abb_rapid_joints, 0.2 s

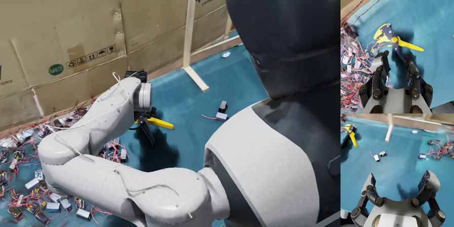R joints -109 -77 124 -132 -52 -28 62, 355 -349 169, 78 21 -60, 25 -97 -1, 121. L joints 10 -60 6 -83 6 23 -42, 520 75 88, 39 -24 -89, -51 -86 1, 40. Camera -280 410 1171, 55 -30 -78, -48 -88 0
T_ROB_R: MoveAbsJ [-108.5,-77.5,123.6,-132.2,-51.6,-27.9,61.9], vmax, fine, tool0;
T_ROB_R: g_MoveTo 120.6;
T_ROB_L: MoveAbsJ [9.5,-60.4,5.9,-82.6,5.7,22.7,-42.5], vmax, fine, tool0;
T_ROB_L: g_MoveTo 40.4;

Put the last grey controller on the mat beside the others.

T_ROB_L: MoveAbsJ [9.7,-58.4,5.9,-80.5,5.0,19.9,-42.6], vmax, fine, tool0;
T_ROB_L: g_MoveTo 39.8;
